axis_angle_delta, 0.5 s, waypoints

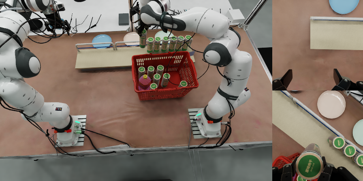R 556 -74 365, 10 7 -99, 60 -80 1, 54. L 549 496 398, -9 0 -100, 1 -100 0, 89. Camera -293 11 1165, 44 -1 -90, -6 -100 -2

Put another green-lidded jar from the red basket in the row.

right position: 7.4 0.5 -12.2; rotation: 0.01 0.02 1.00 28.4; gripper: 1.3
left gripper: 8.9
